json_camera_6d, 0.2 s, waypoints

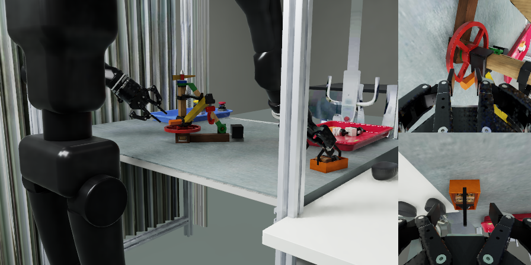R 307 45 989, 59 63 51, -54 -16 83, 77. L -132 -57 1326, 74 60 31, 60 -79 9, 32. Camera 289, -1 -98 -19
{"right": {"position": [0.307, 0.045, 0.989], "rotation": [-0.603, 0.757, -0.252, -0.543, -0.157, 0.825], "gripper": 0.077}, "left": {"position": [-0.132, -0.057, 1.326], "rotation": [-0.297, -0.123, 0.947, 0.605, -0.792, 0.087], "gripper": 0.032}}

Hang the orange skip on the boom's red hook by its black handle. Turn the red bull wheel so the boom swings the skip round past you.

{"right": {"position": [0.307, 0.045, 0.989], "rotation": [-0.603, 0.757, -0.251, -0.543, -0.158, 0.825], "gripper": 0.078}, "left": {"position": [-0.134, -0.045, 1.330], "rotation": [-0.299, -0.151, 0.942, 0.632, -0.771, 0.077], "gripper": 0.031}}
